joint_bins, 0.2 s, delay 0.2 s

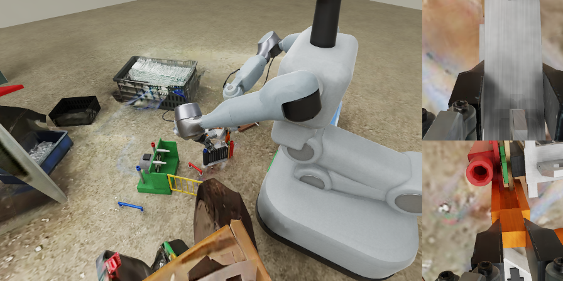R joints -2 54 -72 105 -27 -31 -69, 336 -107 181, 8 -7 -99, 69 73 0, 14. L joints -2 -74 89 -55 -28 -17 50, 374 -27 107, -36 -44 -82, -77 63 0, 29. Camera -36 773 1090, 34 -62 -71, -88 -48 0

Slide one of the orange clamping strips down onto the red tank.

128 128 128 128 128 128 128 0 128 128 128 128 128 128 128 0
